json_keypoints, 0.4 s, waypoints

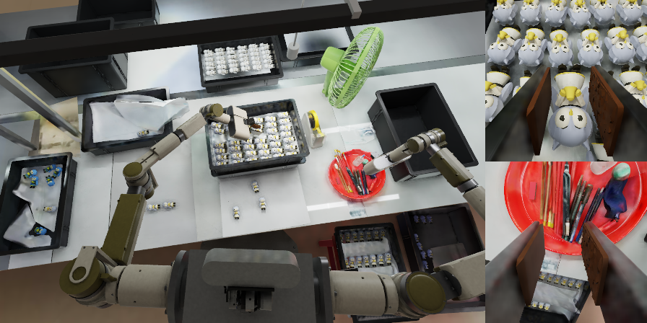R 448 -506 202, 8 3 -100, 40 -91 0, 27. L 661 -31 151, 12 -74 -67, -99 -15 0, 27. Camera 40 7 1273, 38 3 -93, 3 -100 -2
{"right": {"points": [439.0, -509.7, 321.2, 438.8, -484.1, 201.6, 457.8, -527.3, 201.7]}, "left": {"points": [647.3, 57.5, 230.7, 637.9, -34.4, 150.6, 684.4, -27.2, 150.6]}}

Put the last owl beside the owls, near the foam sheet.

{"right": {"points": [439.0, -509.6, 321.2, 438.7, -483.7, 201.6, 458.0, -527.3, 201.7]}, "left": {"points": [647.2, 184.6, 284.9, 645.4, 93.5, 204.9, 679.4, 99.2, 205.1]}}
